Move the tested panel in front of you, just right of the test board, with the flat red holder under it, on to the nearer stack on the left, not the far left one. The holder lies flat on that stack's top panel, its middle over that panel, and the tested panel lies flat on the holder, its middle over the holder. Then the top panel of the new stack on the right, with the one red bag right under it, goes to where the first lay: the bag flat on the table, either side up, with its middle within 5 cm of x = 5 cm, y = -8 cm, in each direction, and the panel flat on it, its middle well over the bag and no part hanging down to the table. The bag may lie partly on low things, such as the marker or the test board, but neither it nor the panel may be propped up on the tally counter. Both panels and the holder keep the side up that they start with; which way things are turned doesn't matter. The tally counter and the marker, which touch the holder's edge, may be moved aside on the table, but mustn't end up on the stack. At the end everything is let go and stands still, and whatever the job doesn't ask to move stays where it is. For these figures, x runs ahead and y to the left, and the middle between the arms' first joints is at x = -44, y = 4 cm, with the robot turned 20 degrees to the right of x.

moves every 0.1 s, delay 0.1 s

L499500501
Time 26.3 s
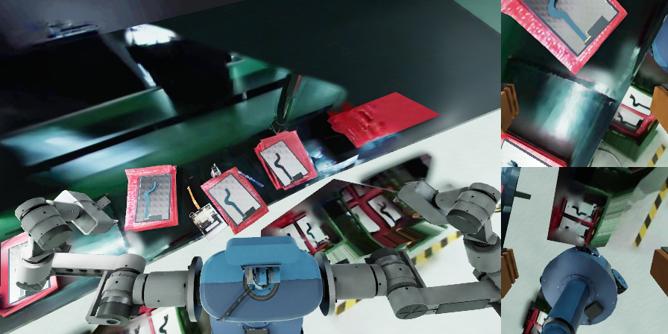C561 R626710329498596526574519436068 L383709324501595530576519437068

L495501502499496501500
L492503505499492503500
L489505509499489504500
L487506511498487505500
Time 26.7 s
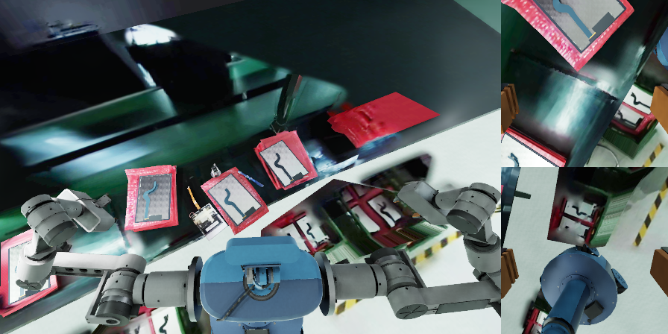C561 R626710329498597526574519436068 L381710326496596529579521442068

L484507513498485507500
L482508515498483508500
L481509516499481509500
L481510517501481511500
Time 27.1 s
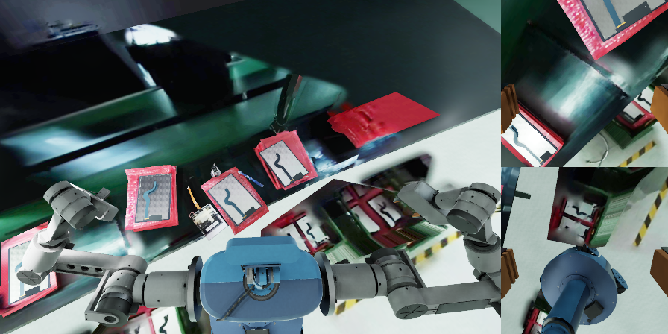C561 R626710329498597526574519436068 L375714332479595523588528461068

L480510519502481513500
L481510520503481514500
L484511521504482515500
L486511523507483516500
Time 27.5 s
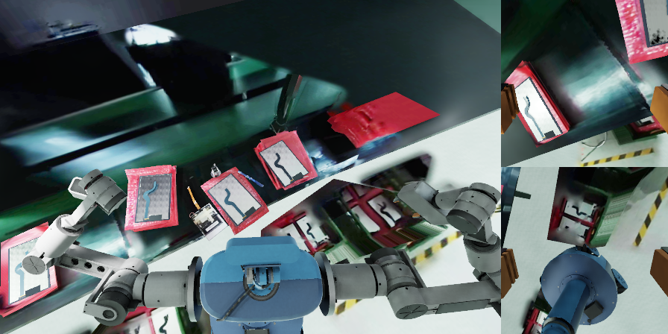C561 R626710329498597526574519436068 L367719341455588517588547488068

L490513523509485516500
L494513524510487516500
L498514524512489514500
L504515525515492513500
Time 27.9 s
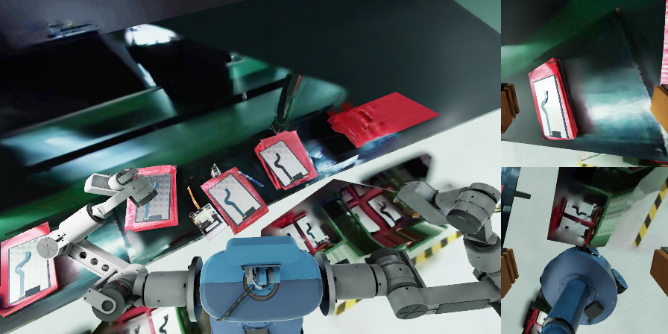C561 R626710329498597526574519436068 L364725351433572516574566513068

L509517524516494512500
L515520523516496510500
L520522520517498508500
L525524517518500505500
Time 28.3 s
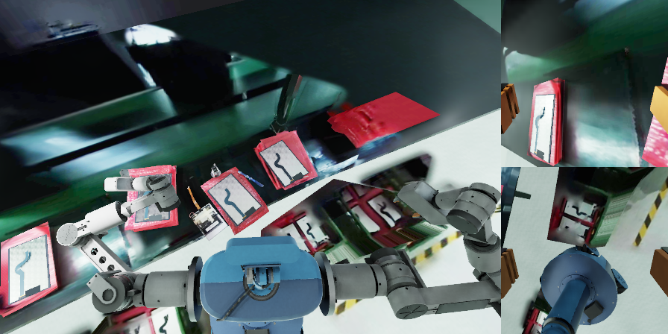C561 R626710329498597526574519436068 L369733362421555526561571535068

L528525514519502502500
L532525510518503500500
L534525506517503497500
L534524502517503494500
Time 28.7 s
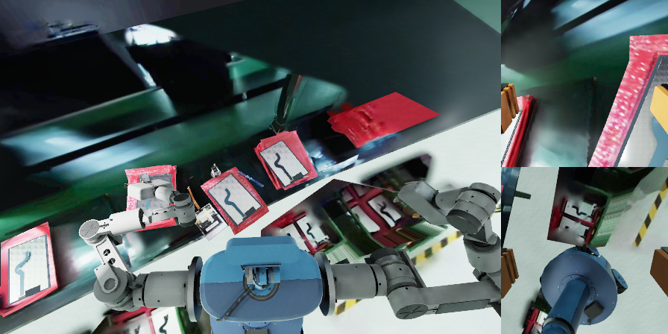C561 R626710329498597526574519436068 L383745368421544543562560551068

L534523498517503493500
L534522495515503491500
L532520492514503490500
L529516490513502490500
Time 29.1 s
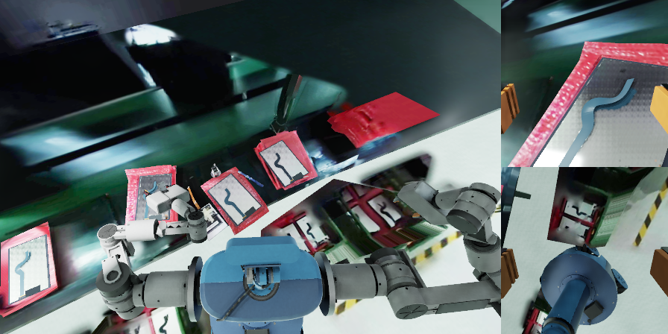C561 R626710329498597526574519436068 L397754368428541556570541559068

L526513489511501489500
L522511489510500490500
L519509490509499491500
L516507490507499491500
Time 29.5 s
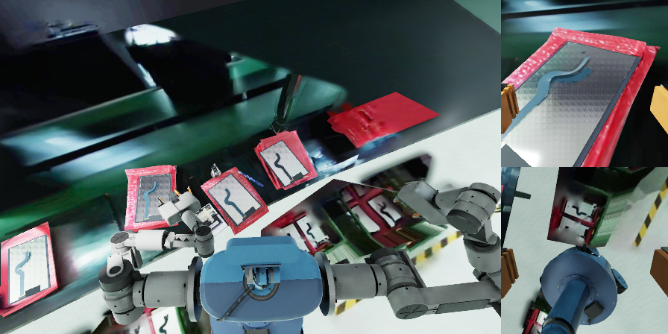C561 R626710329498597526574519436068 L412761363438542566577516562068

L511504492506499493500
L506502495504499496500
L502500498502499498500
L498499499
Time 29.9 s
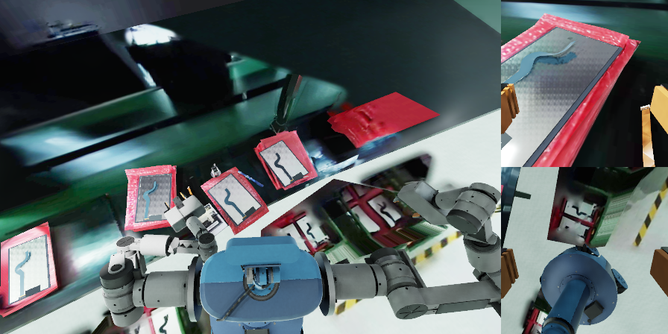C561 R626710329498597526574519436068 L417764361442543569578504563068

L497499500
L497498501
L496498501
L496498500
L497498500
L498499501
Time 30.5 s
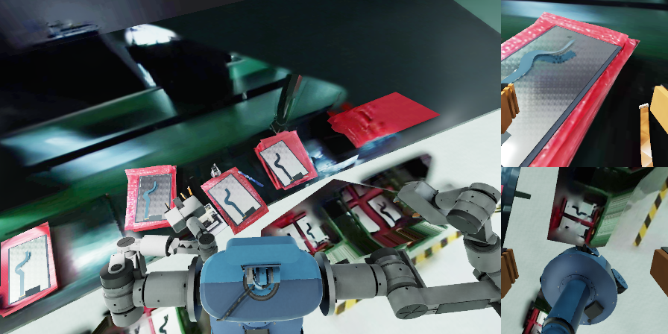C561 R626710329498597526574519436068 L417764360442543569578503563068

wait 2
L501501500500501500500
L504506501499503501500
L507512501498507502500
L510517501497510503500
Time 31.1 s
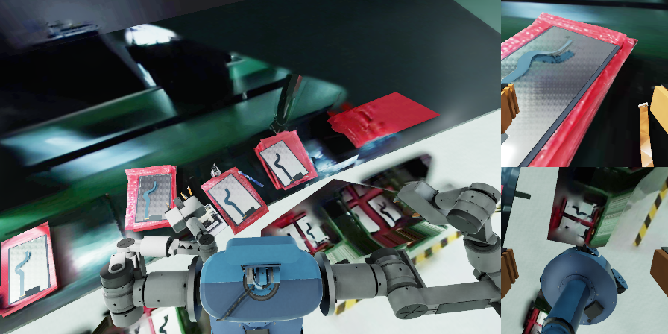C561 R626710329498597526574519436068 L418765361444543571579505560068

L513520500497513505500
L517521498497516507500
L521520496497518508500
L524520491498520510500
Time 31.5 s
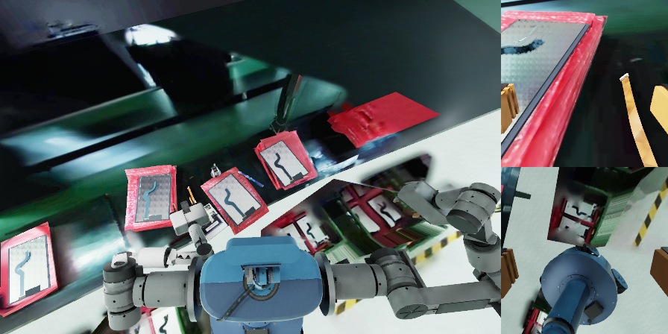C561 R626710329498597526574519436068 L424772361455542578589513544068

L528517487499522512500
L531514483499523514500
L534512477500524515500
L535510471500525515500
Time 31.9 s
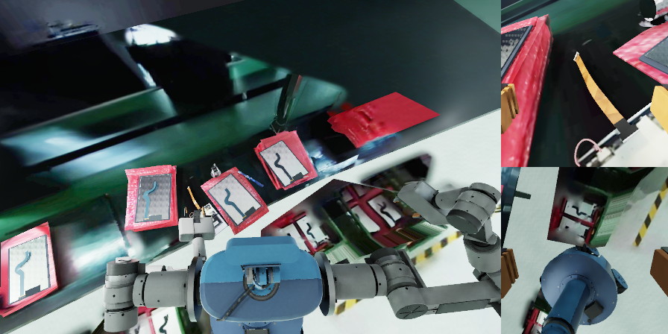C561 R626710329498597526574519436068 L436780356475539589594531513068

L537507468501525515500
L536504466502523515500
L535503465502522513500
L531501467503519511500
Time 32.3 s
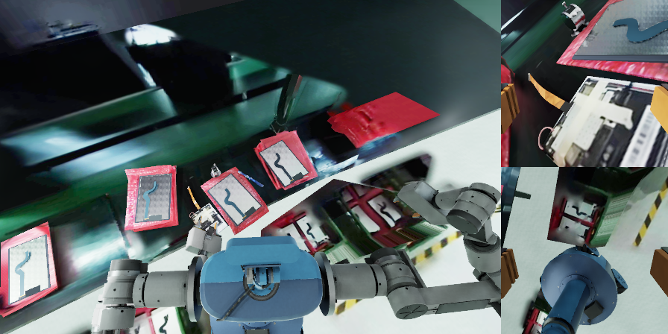C561 R626710329498597526574519436068 L454782341504534594581554477068

L525500471503516509500
L518500477502512507500
L510500486501506504500
L504500495
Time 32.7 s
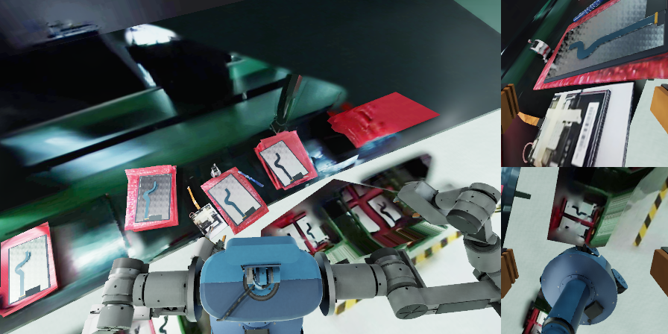C561 R626710329498597526574519436068 L464782331520532592567565463068

hold
hold
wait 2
L501502501501501503500
L503505501506503509500
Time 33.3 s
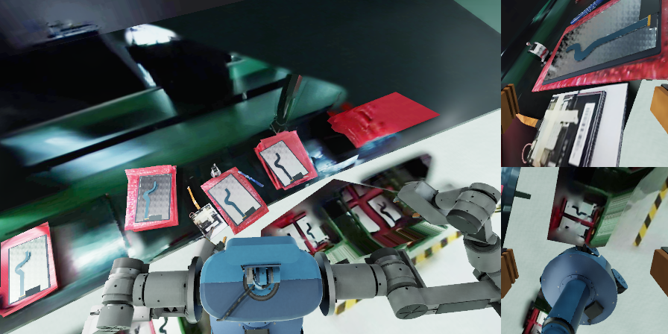C561 R626710329498597526574519436068 L465782330520533592565566462068

L507509500512504515500
L511512499516505520500
L515514497518506524500
L518513494520507525500
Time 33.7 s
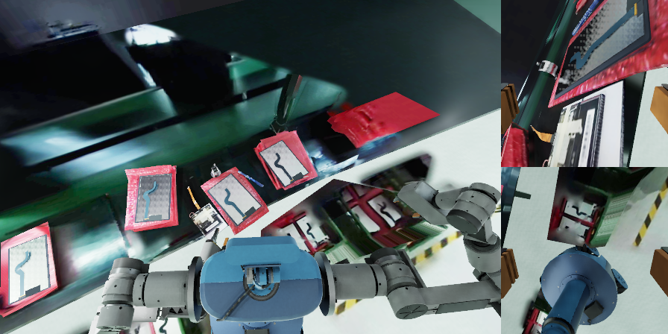C561 R626710329498597526574519436068 L469787330520521596542586472068

L519513492519507524500
L519512491517507522500
L516508492513505517500
L510505495508503510500
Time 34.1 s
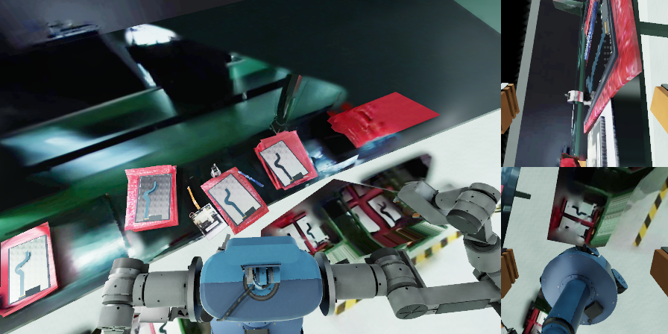C561 R626710329498597526574519436068 L477792327526504596506600494068

L504501498503501503500
hold
hold
hold
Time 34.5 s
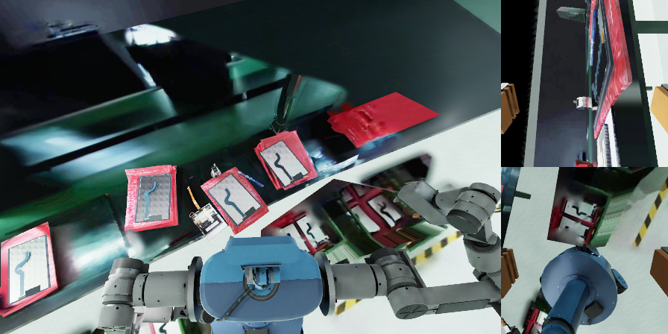C561 R626710329498597526574519436068 L479793326527501596500600499068

hold
L501504504500500500472
L502509507500500500472
L503511508500500499491
L502506505
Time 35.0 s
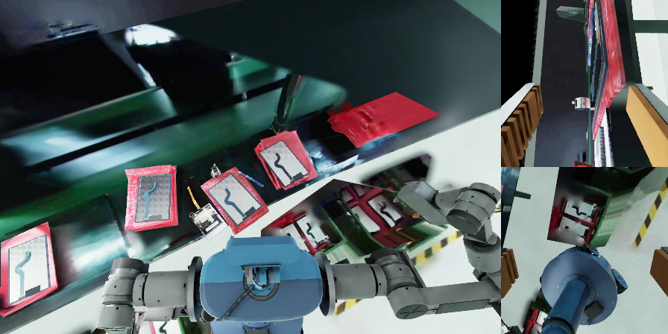C561 R626710329498597526574519436068 L479795328527500596500600500042

L502505505
L503509508
L502508508
L503504509
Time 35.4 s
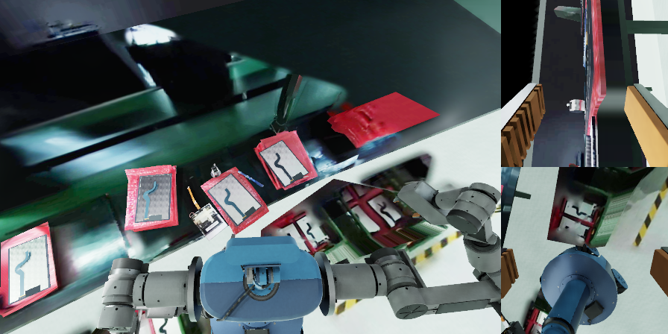C561 R626710329498597526574519436068 L480798330527500596501600500041

L504503511
L504502511
L504501511
L504500511
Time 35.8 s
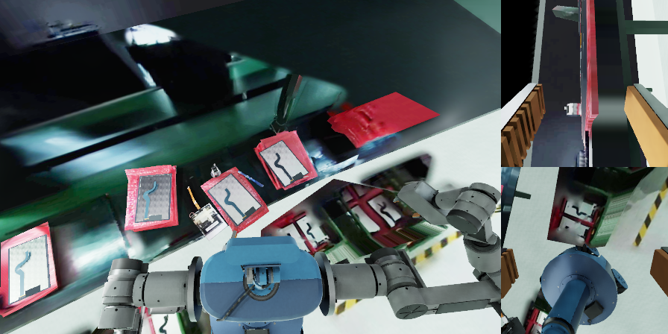C561 R626710329498597526574519436068 L481800335527500596501600500041

L503500511
L502500506500500500460
L501500501500500500460
L500500500500500500485
